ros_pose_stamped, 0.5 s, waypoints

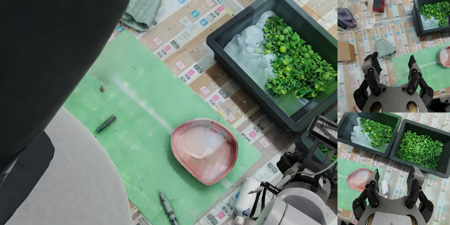R 427 -228 202, 74 16 -65, 24 -97 3, 79. L 423 327 225, 71 -18 -68, -24 -97 1, 78. Camera 103 -167 941, 25 25 -94, 72 -70 0
right_pose: {position: {x: 0.4270, y: -0.2280, z: 0.2017}, orientation: {x: -0.902, y: -0.113, z: -0.416, w: 0.038}}
right_gripper: {position: 0.0792}
left_pose: {position: {x: 0.4229, y: 0.3268, z: 0.2252}, orientation: {x: 0.910, y: -0.106, z: 0.396, w: 0.053}}
left_gripper: {position: 0.0784}

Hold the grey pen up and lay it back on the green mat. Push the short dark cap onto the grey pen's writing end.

right_pose: {position: {x: 0.3003, y: -0.1593, z: 0.1282}, orientation: {x: -0.893, y: -0.366, z: -0.257, w: 0.054}}
right_gripper: {position: 0.0360}
left_pose: {position: {x: 0.2996, y: 0.2383, z: 0.1648}, orientation: {x: 0.970, y: -0.053, z: 0.237, w: 0.025}}
left_gripper: {position: 0.0358}
